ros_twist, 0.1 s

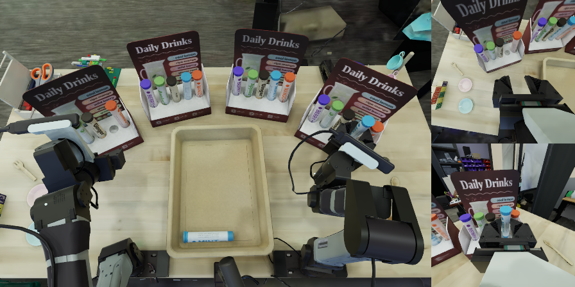R 360 -412 148, 76 -65 -2, -65 -76 -3, 26. L 268 318 186, 70 10 -71, 14 -99 -1, 49. Camera -13 3 844, 43 1 -90, 0 -100 -2

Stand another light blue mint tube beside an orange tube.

right_twist: {linear: {x: 0.012, y: -0.009, z: -0.009}, angular: {x: -0.01, y: -0.04, z: 0.06}}
right_gripper: {position: 0.010}
left_twist: {linear: {x: 0.000, y: 0.000, z: 0.000}, angular: {x: 0.00, y: 0.00, z: 0.00}}
left_gripper: {position: 0.050}
